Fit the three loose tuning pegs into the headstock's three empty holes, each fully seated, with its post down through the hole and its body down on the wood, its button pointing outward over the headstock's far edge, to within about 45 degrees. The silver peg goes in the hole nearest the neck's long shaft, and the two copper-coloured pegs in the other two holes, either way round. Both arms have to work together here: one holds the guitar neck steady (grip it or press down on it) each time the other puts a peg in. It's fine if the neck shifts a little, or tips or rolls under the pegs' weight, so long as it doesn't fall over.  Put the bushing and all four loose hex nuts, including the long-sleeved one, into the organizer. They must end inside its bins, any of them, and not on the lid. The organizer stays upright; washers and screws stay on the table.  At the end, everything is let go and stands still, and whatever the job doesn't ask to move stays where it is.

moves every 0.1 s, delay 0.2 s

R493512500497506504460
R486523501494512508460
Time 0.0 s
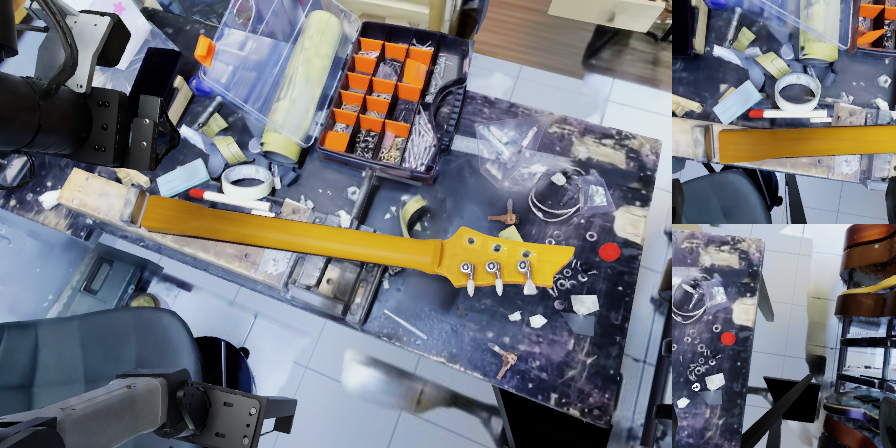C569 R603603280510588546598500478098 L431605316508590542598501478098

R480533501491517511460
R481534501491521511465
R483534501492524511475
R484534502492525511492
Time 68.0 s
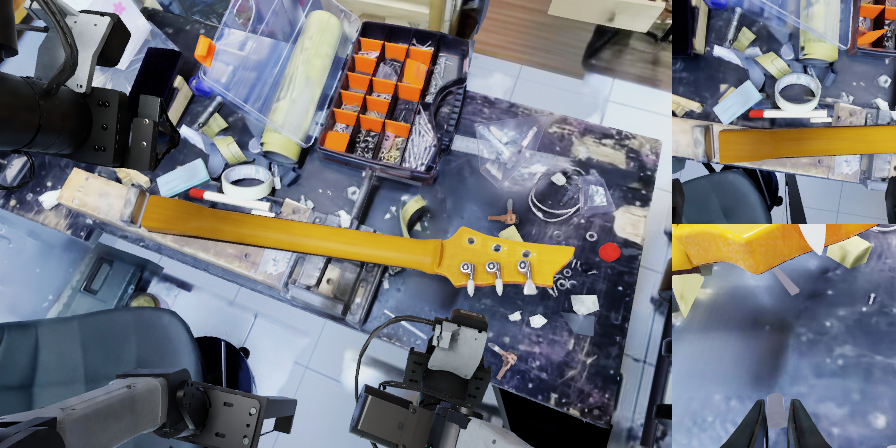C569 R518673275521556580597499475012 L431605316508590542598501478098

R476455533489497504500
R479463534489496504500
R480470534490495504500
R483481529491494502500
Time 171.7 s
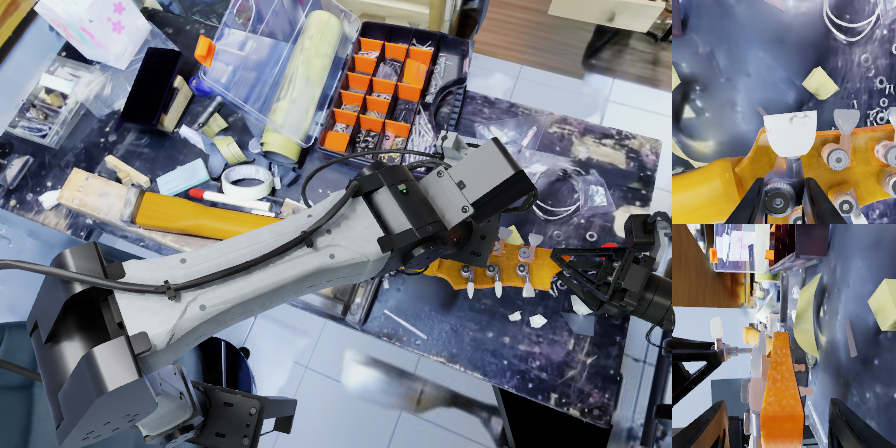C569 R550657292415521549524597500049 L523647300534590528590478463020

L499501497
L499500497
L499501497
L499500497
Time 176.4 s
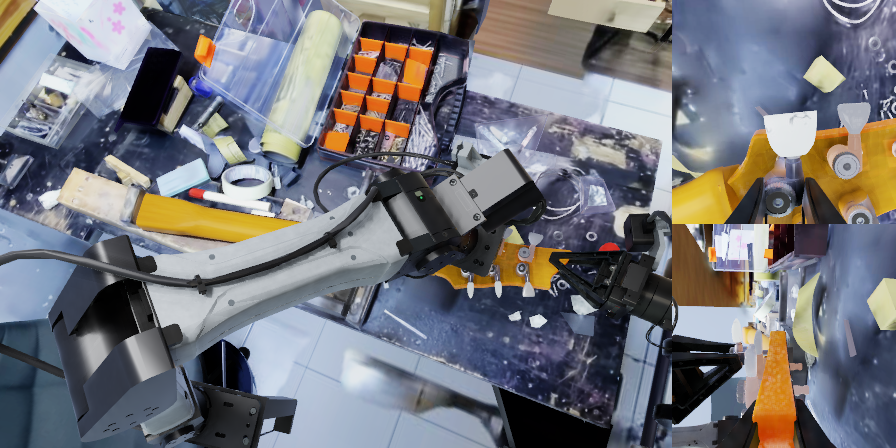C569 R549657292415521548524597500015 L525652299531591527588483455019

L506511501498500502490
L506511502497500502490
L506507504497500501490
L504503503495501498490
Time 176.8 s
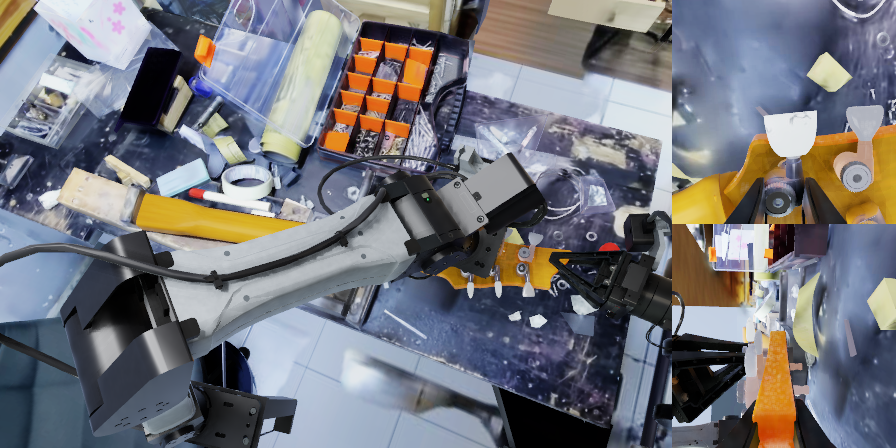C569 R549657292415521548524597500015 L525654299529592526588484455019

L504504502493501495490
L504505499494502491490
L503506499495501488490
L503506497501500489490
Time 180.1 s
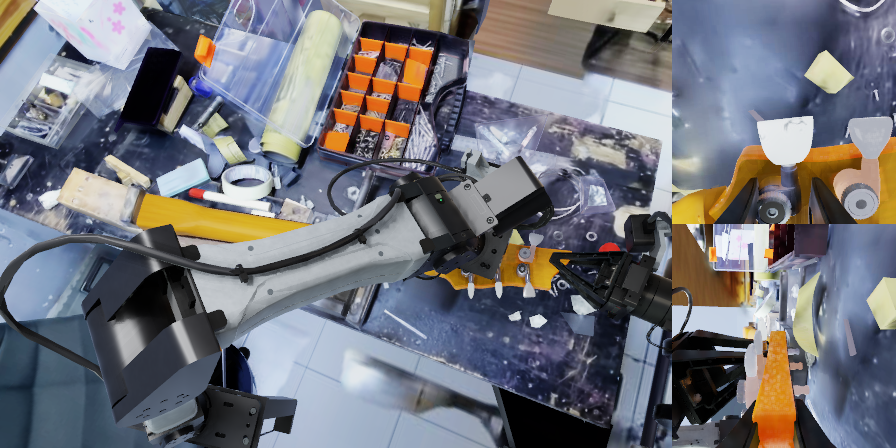C569 R550657292415521548524597500015 L527658299528593524588485455025

R500501501499501500533 L485469500
R503505502497503500523 L480461501
R510505501497504499512 L467462500502499497500
R517505499496504499500 L457465499502499497500
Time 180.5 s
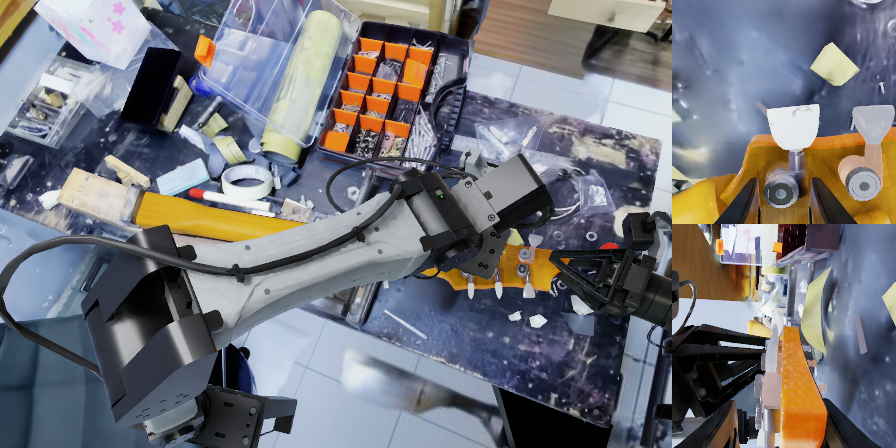C569 R549656291413519546523597503045 L525656299526594523588487454025

R519504497496503499500 L456475496
R522502497497503499500 L457481494
R521501496 L458484493
R519502495 L461485493
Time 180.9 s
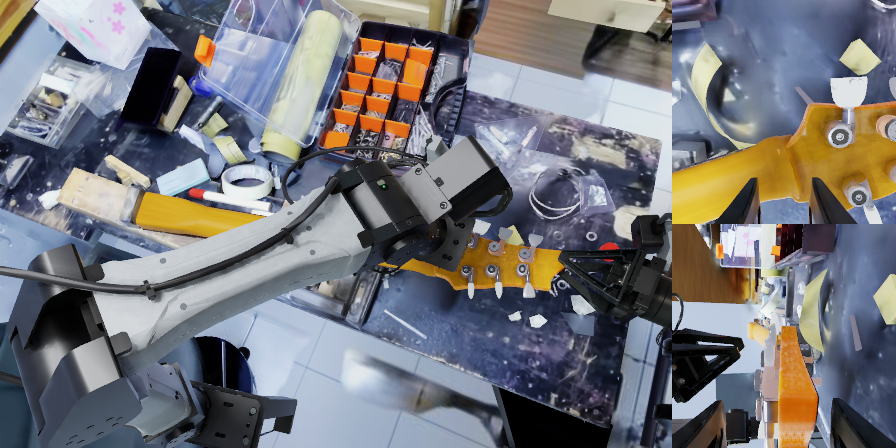C569 R551655291414519547523597501051 L515649300526593525589487456025

R522501495 L460482494
R522500494 L463482494500502498500
R522499494 L464485493500502498500
R515500492497500500500 L473488492500503498500
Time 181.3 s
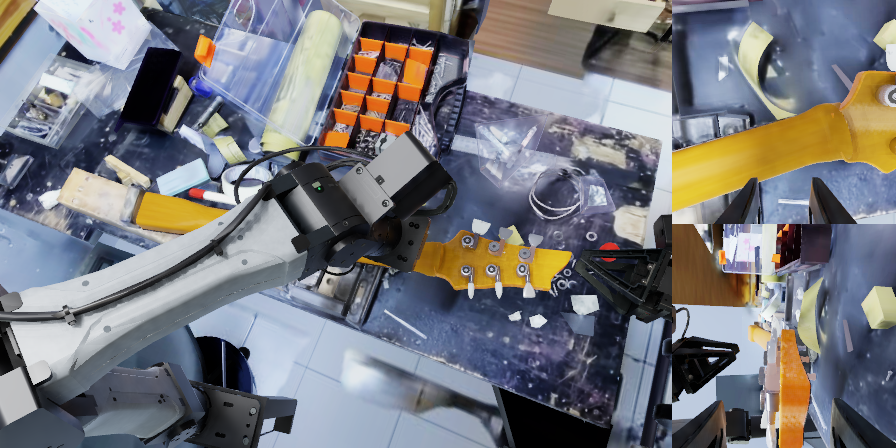C569 R558654291415520548523597502051 L501646299525593526589487457025

R513500490496499500500 L484491492499503498500
R513500491496499501500 L493493493499502498500
R515499493496500501500 L498494495
R512503491494500502500 L498494495
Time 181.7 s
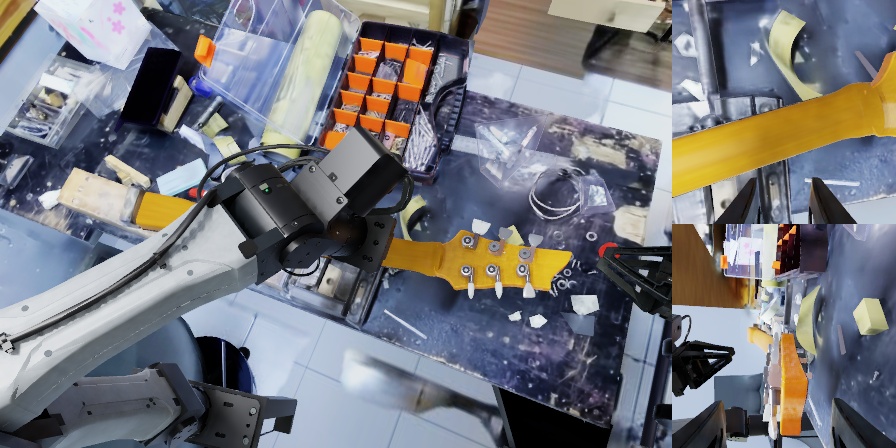C569 R564651291415520549525597504051 L493644298525593526589488456025

R509505490493500503500 L498494496
R508504491494500503500 L498494496
R508502492494500503500 L498494496
R508501493495500503500 L498495497
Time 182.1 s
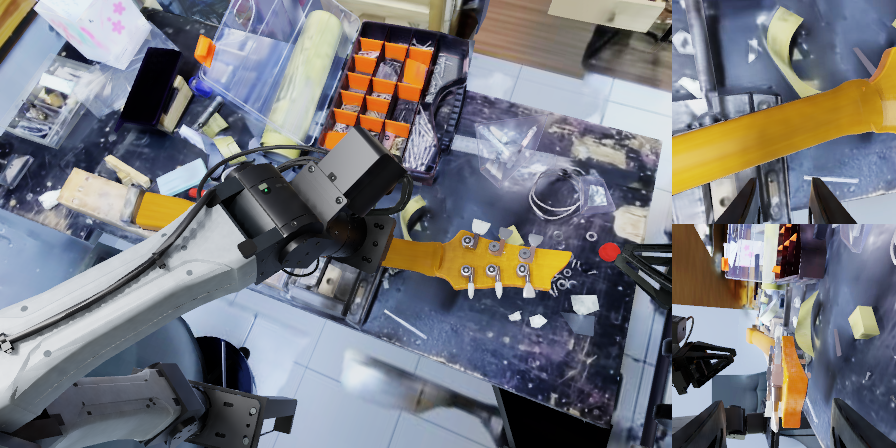C569 R568650291415521549527596504051 L493644298526593525589487456025

R508501493495500503500 L499498499
R505502493494500504500
R502503493494500504500
R501503493494501504500
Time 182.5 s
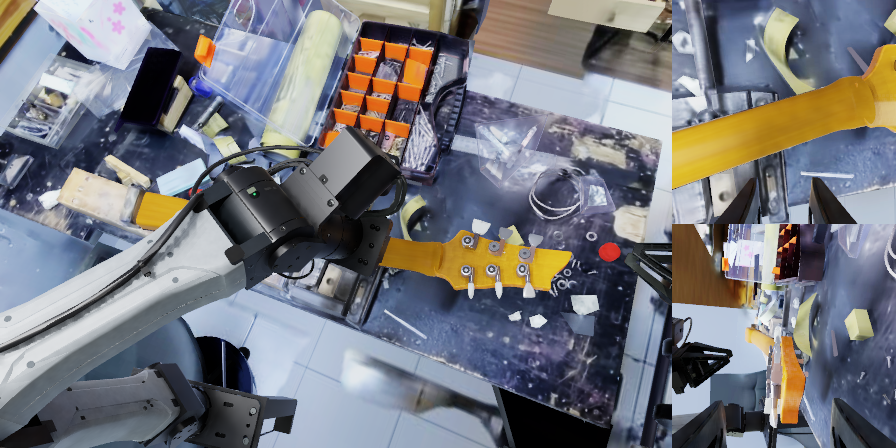C569 R571649291415522548527596505051 L492642297528593525588486455025

R501503495494501504500
R502503495495501504500
R502503495495501504500
R501502496495501503500
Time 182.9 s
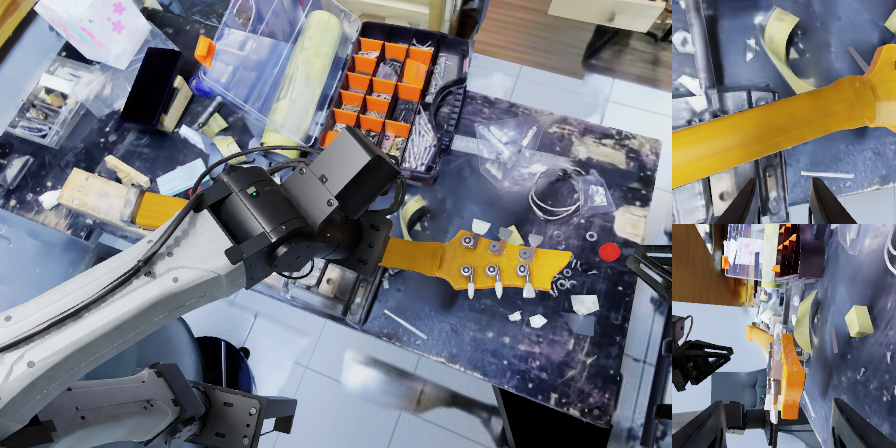C569 R571649290415521548527596505051 L492642297528593525588486455025

R500501497496501502500
hold
hold
hold
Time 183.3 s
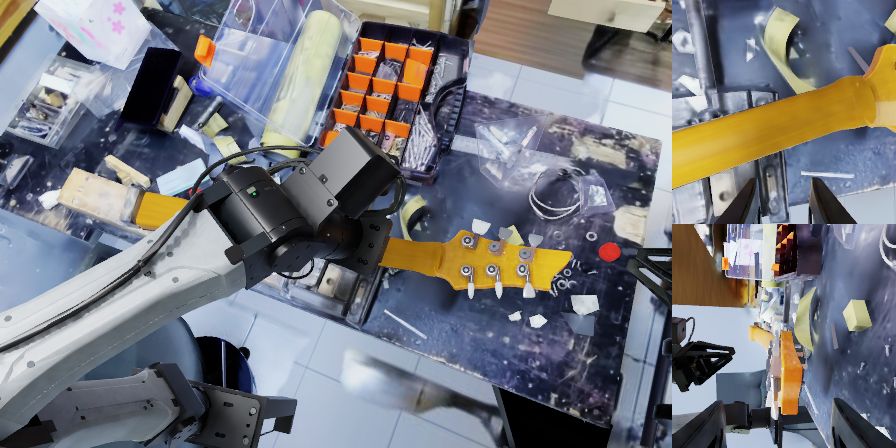C569 R571650289415521548525597502051 L492642297528593525588486455025

hold
hold
hold
hold
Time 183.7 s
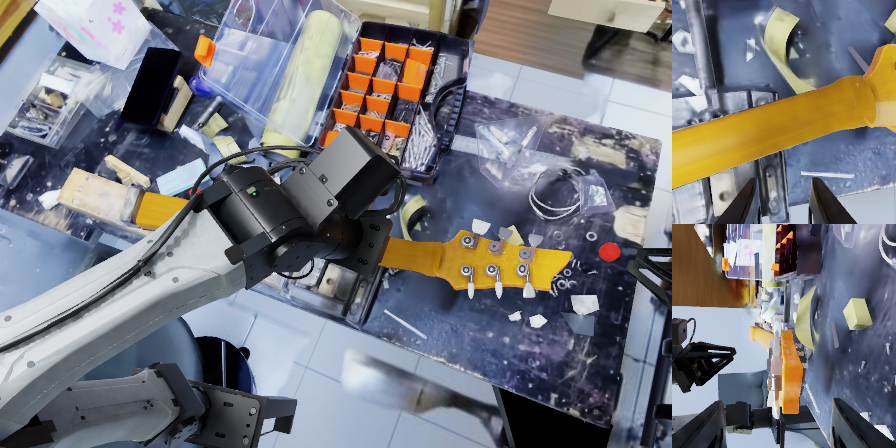C569 R571650289415521548524597500051 L492642297528593525588486455025

hold
hold
hold
hold
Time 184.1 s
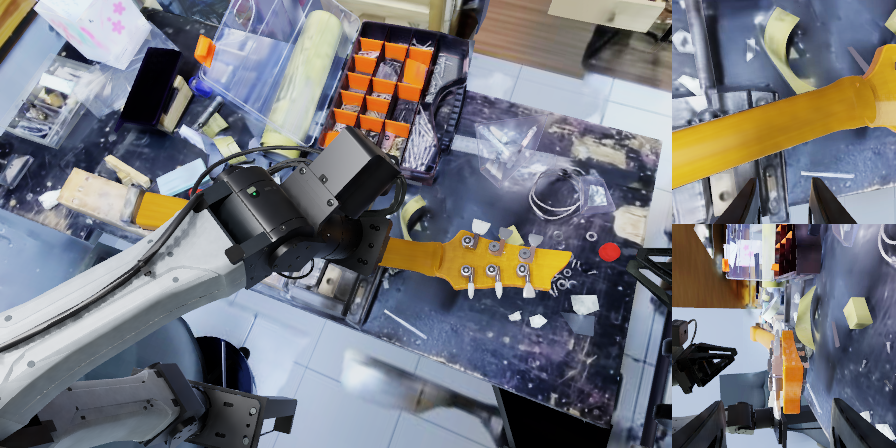C569 R571650289415521548524597499051 L492643297528593525588486455025

hold
hold
hold
hold
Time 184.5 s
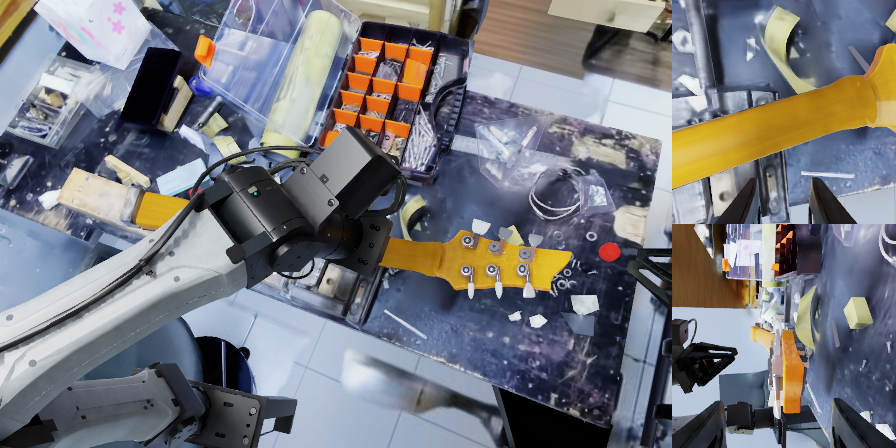C569 R571650289415521548524597500051 L492643297527593525588486455025

done
